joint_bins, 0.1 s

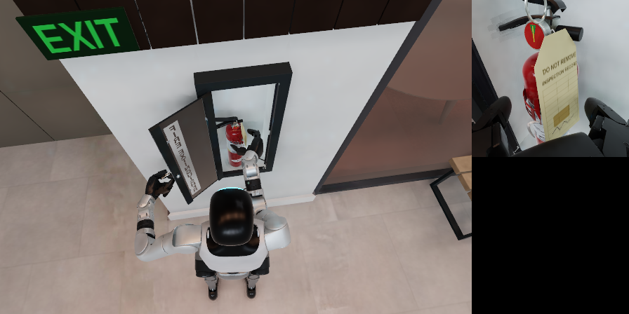R joints -49 12 -9 15 -13 53 -31, 449 -37 946, 67 70 -24, 72 -69 -1, 88, tips -18 31 133, -20 135 128, -48 46 59. L joints 4 55 -5 16 -64 -7 -27, 270 235 927, 17 -97 18, 98 17 -1, 0, tips -1 80 121, 0 86 128, 45 45 60. Camera -199 -20 1946, 48 1 -87, -2 -100 -2

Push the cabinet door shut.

134 124 132 116 128 134 136 255 128 128 128 128 128 128 128 128 128 131 128 127 120 129 127 132 0 128 128 128 128 128 128 128 128 128
